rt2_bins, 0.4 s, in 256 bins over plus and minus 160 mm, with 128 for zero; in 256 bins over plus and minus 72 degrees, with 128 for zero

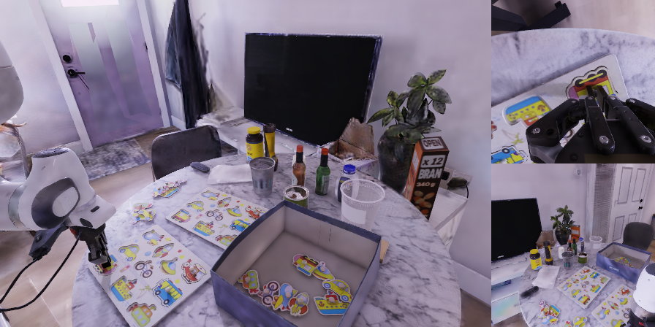R 294 248 21, 3 0 -100, 48 88 2, 11. Camera 147 -421 599, 66 58 -48, 64 -77 -6

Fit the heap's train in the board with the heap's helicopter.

0 127 128 141 128 128 129 169
